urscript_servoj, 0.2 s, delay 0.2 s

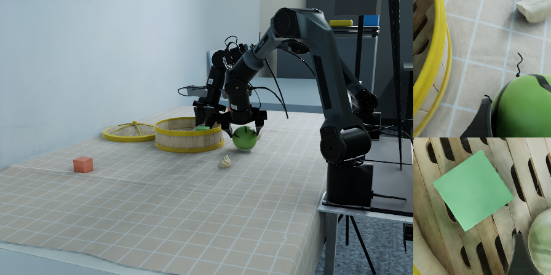R joints 19 132 -110 18 58 -49, 476 -80 48, 16 33 -93, 87 -48 -2, 38. L joints -31 111 -67 -58 37 86, 319 -23 57, 8 -64 -77, -96 -25 11, 71. Camera -70 1241 368, 36 -90 -24, -93 -37 -1
servoj([0.3316, 2.2953, -1.9120, 0.3152, 1.0082, -0.8550]) # right
rq_move(158) # right
servoj([-0.5449, 1.9448, -1.1685, -1.0147, 0.6400, 1.5043]) # left
rq_move(74) # left

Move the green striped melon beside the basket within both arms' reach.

servoj([0.3286, 2.2738, -1.9211, 0.3104, 1.0391, -0.8457]) # right
rq_move(152) # right
servoj([-0.5449, 1.9448, -1.1687, -1.0147, 0.6379, 1.5043]) # left
rq_move(88) # left
